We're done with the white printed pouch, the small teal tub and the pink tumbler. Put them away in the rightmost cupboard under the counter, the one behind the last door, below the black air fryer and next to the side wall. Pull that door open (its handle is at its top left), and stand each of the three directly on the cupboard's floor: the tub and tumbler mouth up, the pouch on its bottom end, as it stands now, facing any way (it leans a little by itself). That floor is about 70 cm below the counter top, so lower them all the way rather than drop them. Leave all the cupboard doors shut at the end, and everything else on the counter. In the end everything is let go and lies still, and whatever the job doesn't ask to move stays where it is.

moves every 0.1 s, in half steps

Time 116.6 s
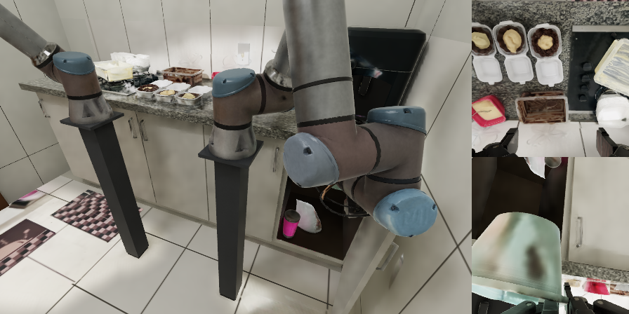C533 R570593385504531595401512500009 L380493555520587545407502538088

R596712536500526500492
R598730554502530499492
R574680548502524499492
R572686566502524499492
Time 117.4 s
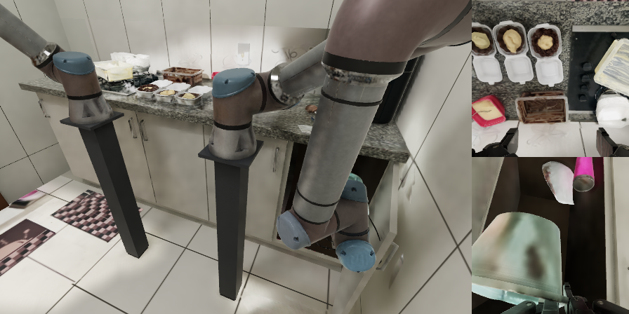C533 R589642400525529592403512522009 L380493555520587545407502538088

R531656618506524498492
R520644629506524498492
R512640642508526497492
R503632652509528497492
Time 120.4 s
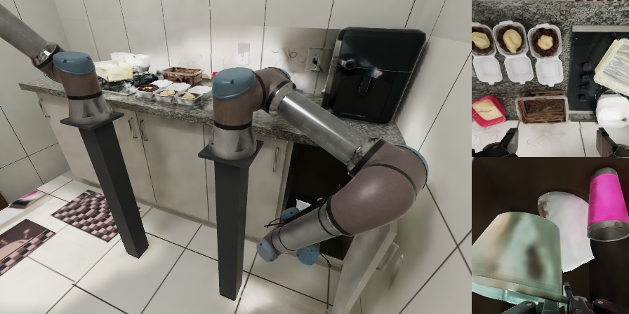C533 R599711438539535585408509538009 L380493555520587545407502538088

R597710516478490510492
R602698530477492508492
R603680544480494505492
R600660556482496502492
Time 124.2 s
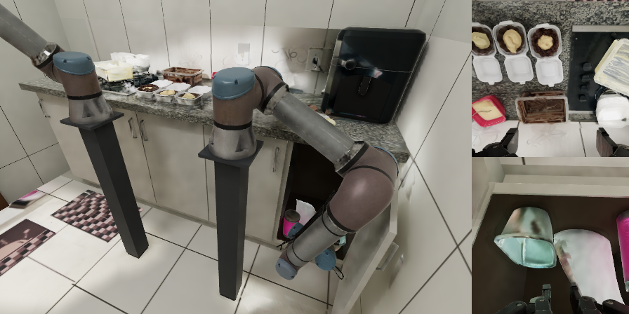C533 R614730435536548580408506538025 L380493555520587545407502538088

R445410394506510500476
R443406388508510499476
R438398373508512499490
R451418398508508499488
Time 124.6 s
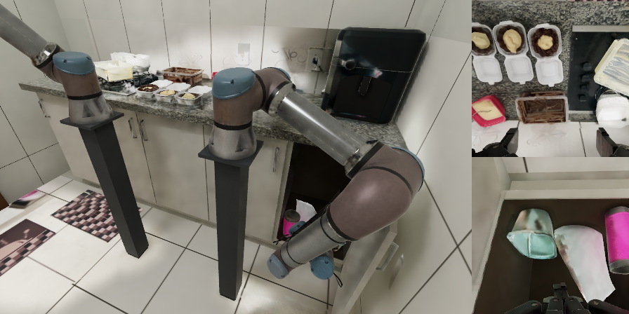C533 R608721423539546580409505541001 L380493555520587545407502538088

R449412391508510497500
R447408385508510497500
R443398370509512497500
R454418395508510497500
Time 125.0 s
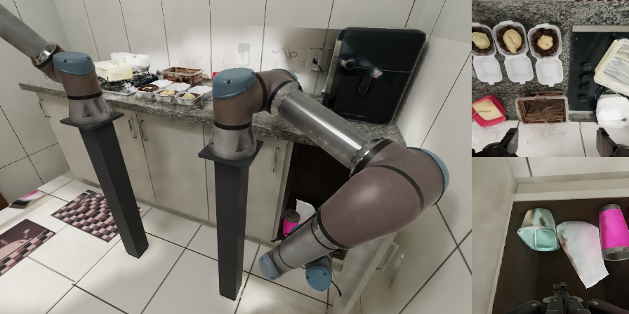C533 R602710410542543580411504545001 L380493555520587545407502538088

R452412388509510497500
R452408381509510497500
R449398368509512497500
R458418394508510497500
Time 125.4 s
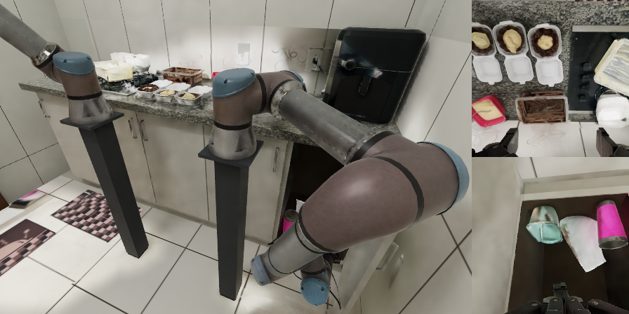C533 R595698394547539580413503549001 L380493555520587545407502538088

R457414386509510495500
R455410380509512495500
R453400366511512494500
R463418390509510495500
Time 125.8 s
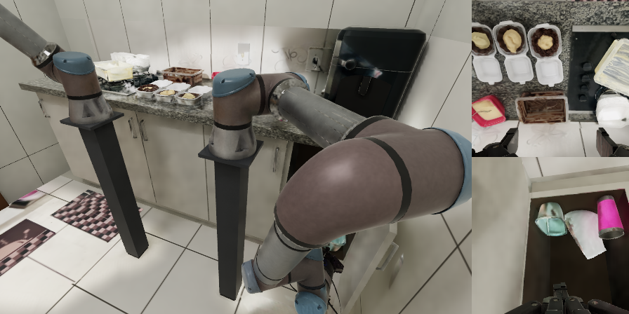C533 R590688380551535579415503553001 L380493555520587545407502538088

R463412384509512495500
R463408377511512494500
R461400361511514494500
R468418386509512495500
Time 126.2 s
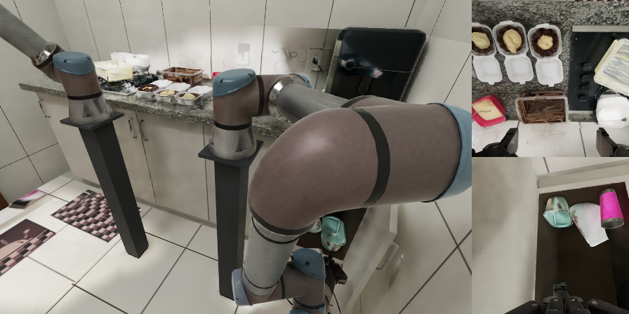C533 R586679368555531578418502557001 L380493555520587545407502538088

R468414380508512493500
R470408373510514492500
R469400358510514492500
R474418384508512493500
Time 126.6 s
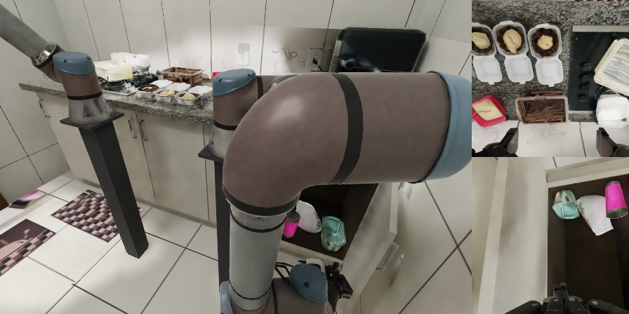C533 R582667351560525576421502562001 L380493555520587545407502538088

R476414379508512493500
R477412376509514490500
R481416380509514490500
R483420385509514490500
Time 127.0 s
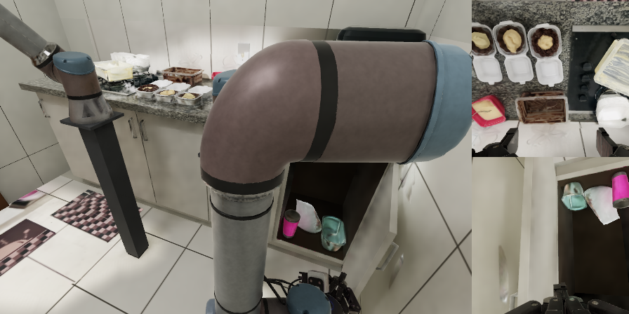C533 R579657337565520573425502566001 L380493555520587545407502538088

R489440415506510494500
R493460443503506497500
R497476467
R498486482
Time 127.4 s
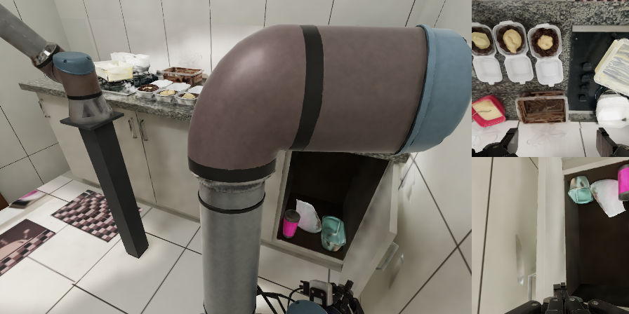C533 R578652329567517572427502568001 L380493555520587545407502538088

R499492490
R499494492
R500496494
hold
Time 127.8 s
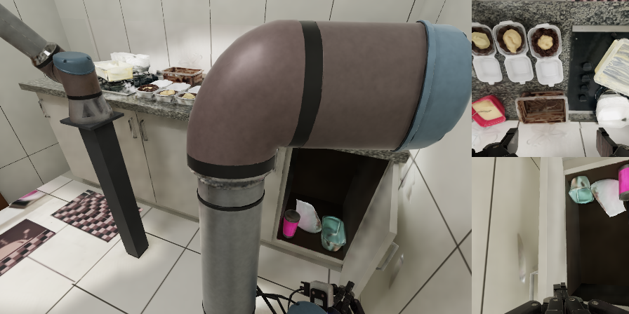C533 R578651328568517572427502568001 L380493555520587545407502538088

hold
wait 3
R513520500
R545562495502498499500
R587620495504496499500
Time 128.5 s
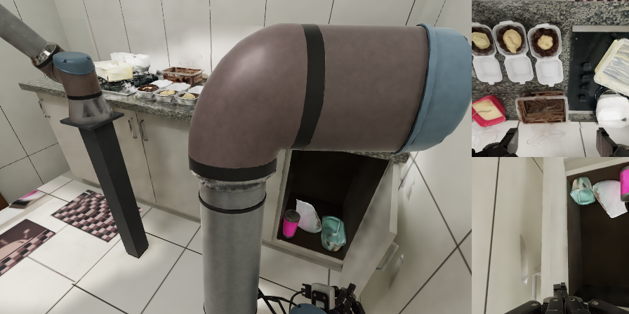C533 R580653327568517572427502568001 L380493555520587545407502538088

R625670505508496497500
R640692518508494499500
R626672525508496499500
R590626527506496500500
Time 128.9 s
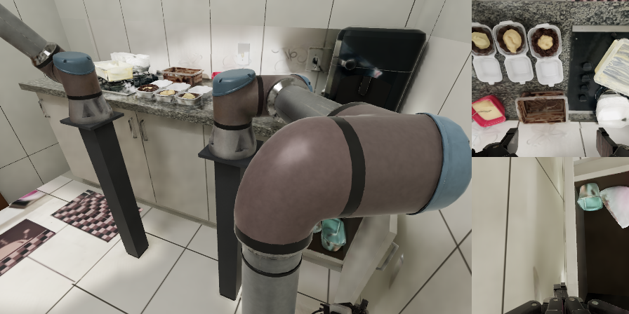C533 R595673328566515573426501567001 L380493555520587545407502538088

R557580522
R529544515
R514522510
R507512508
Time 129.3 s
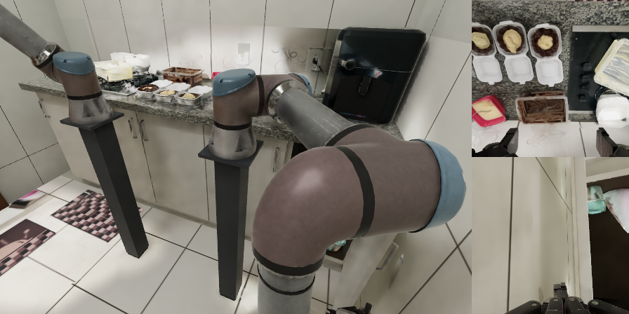C533 R600680329566514574425500567001 L380493555520587545407502538088

R503506508
R500504506
R499502504
hold
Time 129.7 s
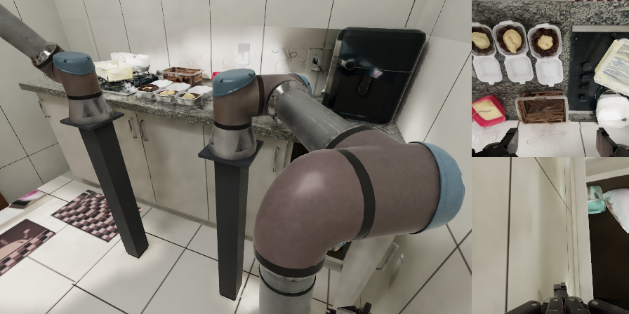C533 R600681330566514574425500566001 L380493555520587545407502538088

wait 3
R509498514
R527498541
R536498555
R532498548
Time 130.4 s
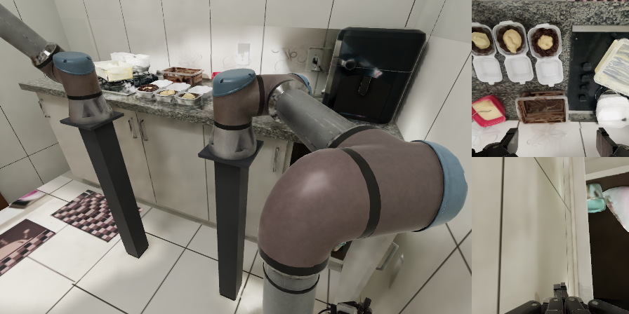C533 R602681334566514574425499566001 L380493555520587545407502538088

R524498532
R514498516
R508498506
R504498501
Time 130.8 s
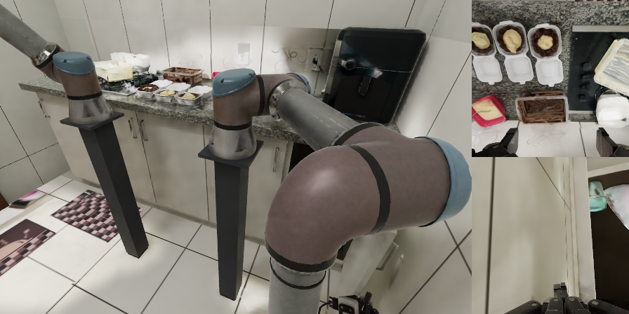C533 R604681337566514574425499566001 L380493555520587545407502538088

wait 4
R480502516498496501500
R434506559498486501500
R375508614497472503500
R324506662497460503500
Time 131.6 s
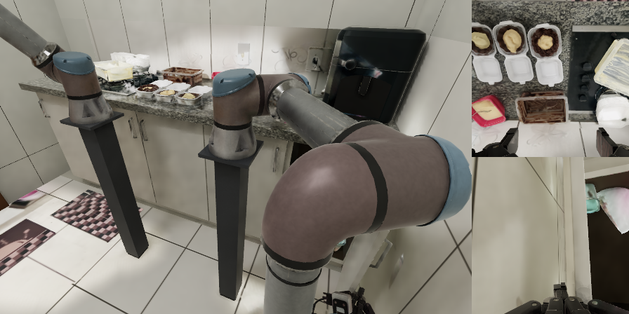C533 R598682343562515577422500562001 L380493555520587545407502538088

R348504641499464503500
R344496647498462501500
R373492619500468500500
R408492588500478500500
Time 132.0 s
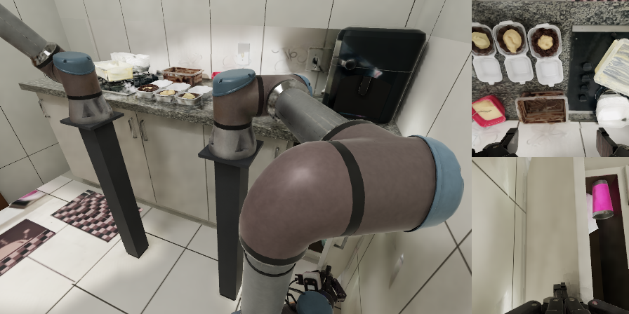C533 R580682360549516586413500550001 L380493555520587545407502538088

R440494557500486500500
R466496531500492500500
R482498515
R492500507
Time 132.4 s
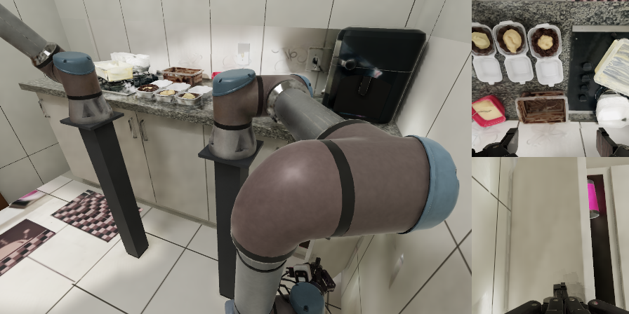C533 R575681366545516588411500546001 L380493555520587545407502538087

R495500504
hold
hold
hold
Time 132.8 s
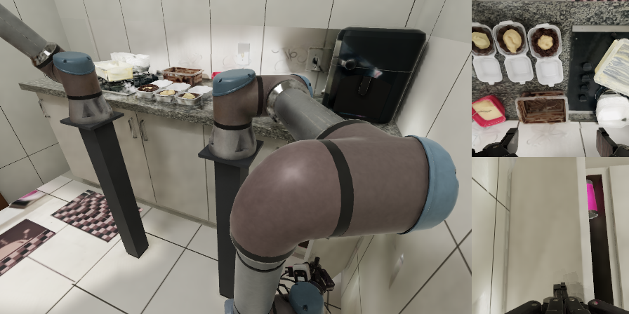C533 R574681366545516588411500545001 L380493555520587545407502538087

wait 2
R507504519500498500500
R524512572498490501500
R538520654498480501500
R543526746496468501500
R533520719499470503500
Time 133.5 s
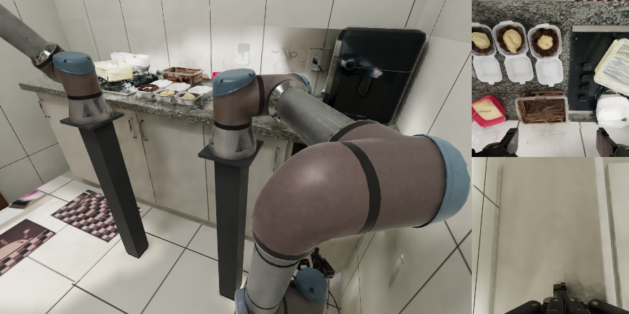C533 R578683381538517591408500539001 L380493555520587545407502538087

R515516775497464503500
R504510709498472501500
R478502756496466501500
R449492786496460501500
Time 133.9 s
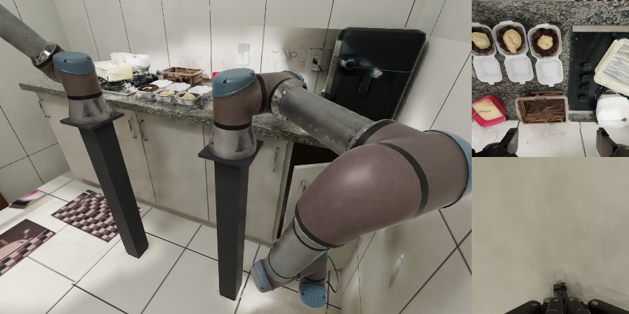C533 R579685409526519595403500526001 L380493555520587545407502538087

R451492734496466501500
R425482743496464501500
R415478715498468501500
R421478679498472501500
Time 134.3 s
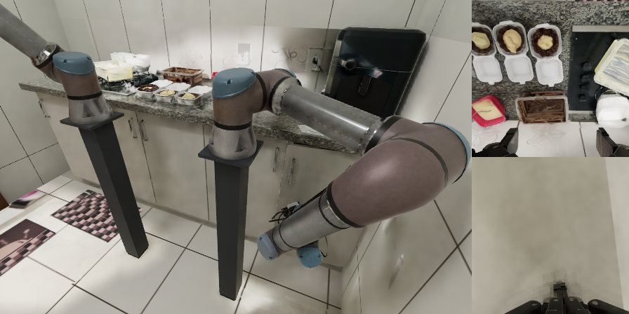C533 R572683439511520597401500512001 L380493555520587545407502538087

R439482626500480500500
R460488578500488500500
R477492542500494500500
R488496521
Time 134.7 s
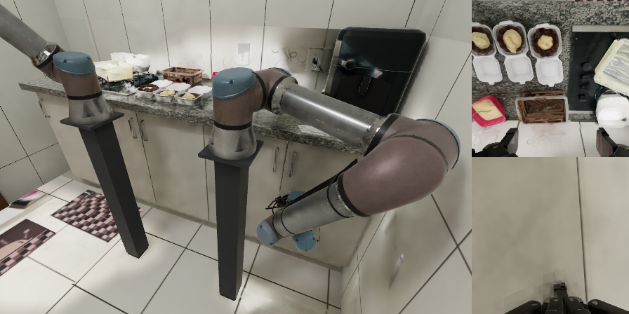C533 R566681450505521598400500505001 L380493555520587545407502538087

R493498511
R496498506
R497500503
hold
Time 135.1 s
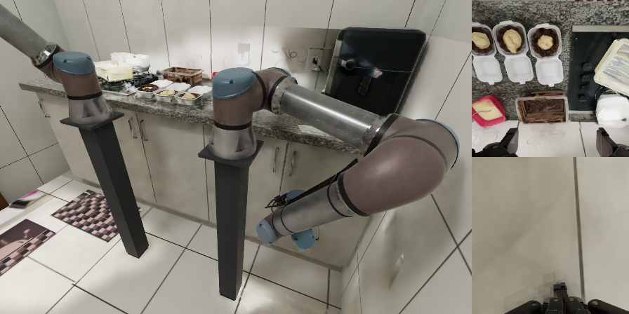C533 R565681451505521598400500505001 L380493555520587545407502538087

hold
hold
R500488483500500500540
R501476466500500500540
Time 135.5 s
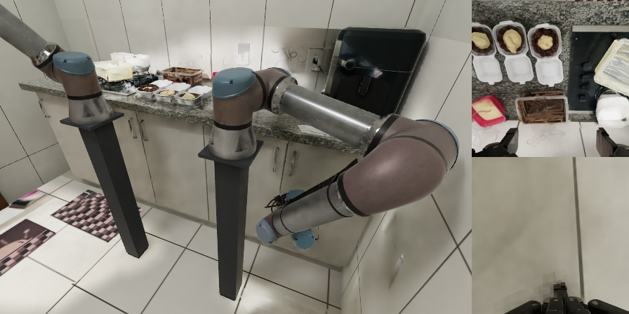C533 R565681451505521598400500505001 L380493555520587545407502538087

R499458439500500500540
R500442415500500500540
R500438411500500500540
R498440411500500500540
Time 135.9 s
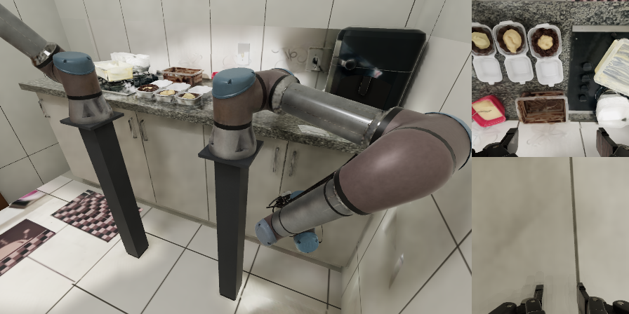C533 R565675443505520598400500505040 L380493555520587545407502538087

R500454434500500500540
R499470456499500498540
R500482475499500498537
R501490485499500498524
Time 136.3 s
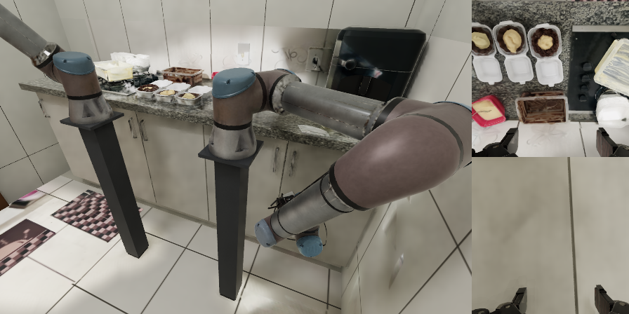C533 R565671437505520598400500505079 L380493555520587545407502538087

R501496491500500500510
R502498493500500500508
R501498496
hold
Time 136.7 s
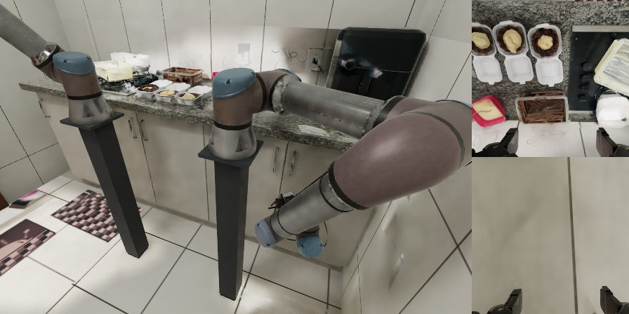C533 R565670436505520598400500505087 L380493555520587545407502538087

hold
hold
hold
hold
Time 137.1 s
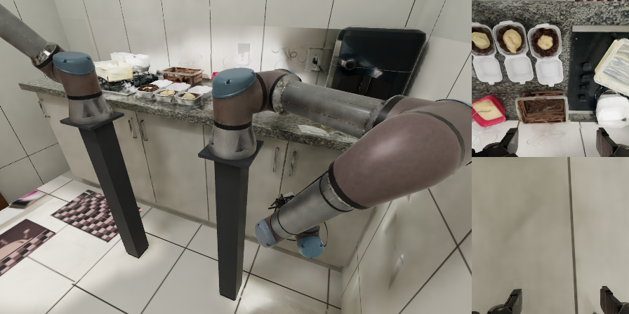C533 R565670436505520598400500505087 L380493555520587545407502538087

hold
hold
hold
hold
